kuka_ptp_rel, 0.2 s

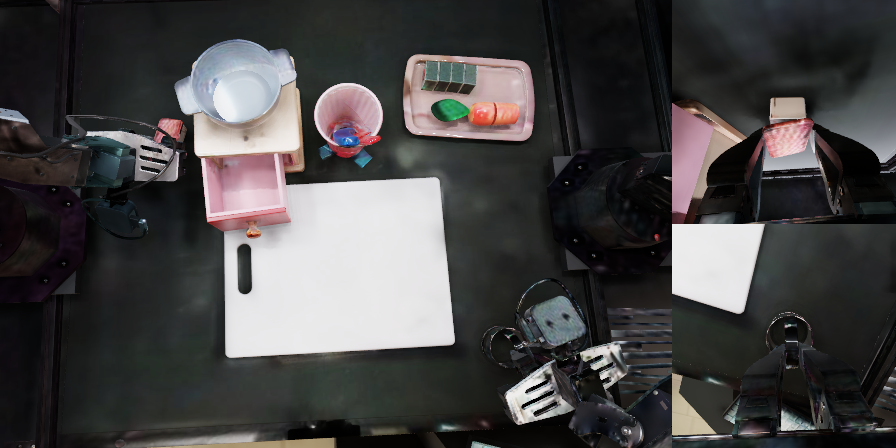R joints 56 2 32 -13 66 131, -208 -272 75, 26 9 -96, 35 -94 0, 10. L joints 14 -9 62 47 31 79, 139 248 24, 39 -16 -91, 26 96 -6, 36. Camera -118 -9 699, 17 -2 -99, -5 -100 1

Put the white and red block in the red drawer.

R: PTP_REL {A1 -1.86, A2 -5.89, A3 0.04, A4 1.37, A5 5.02, A6 -8.01}
R: GRIP(0.0)
L: PTP_REL {A1 -1.20, A2 -4.68, A3 -0.74, A4 -5.79, A5 4.52, A6 5.80}
L: GRIP(27.5)
